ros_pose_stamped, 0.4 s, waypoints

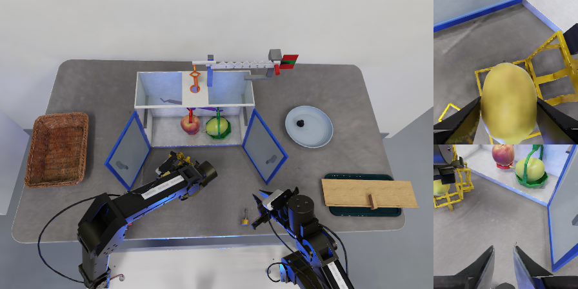R 214 -192 182, 66 46 -59, 57 -82 0, 19. L 308 78 75, 43 35 -83, 71 -70 7, 51. Camera 7 -18 1002, 42 -6 -91, -3 -100 5
right_pose: {position: {x: 0.2135, y: -0.1921, z: 0.1817}, orientation: {x: -0.851, y: -0.265, z: -0.433, w: 0.137}}
right_gripper: {position: 0.0188}
left_pose: {position: {x: 0.3080, y: 0.0776, z: 0.0754}, orientation: {x: -0.880, y: -0.377, z: -0.278, w: 0.081}}
left_gripper: {position: 0.0509}

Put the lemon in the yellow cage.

right_pose: {position: {x: 0.2136, y: -0.1922, z: 0.1818}, orientation: {x: -0.850, y: -0.265, z: -0.433, w: 0.136}}
right_gripper: {position: 0.0195}
left_pose: {position: {x: 0.3106, y: 0.0748, z: 0.0610}, orientation: {x: -0.881, y: -0.377, z: -0.273, w: 0.079}}
left_gripper: {position: 0.0399}
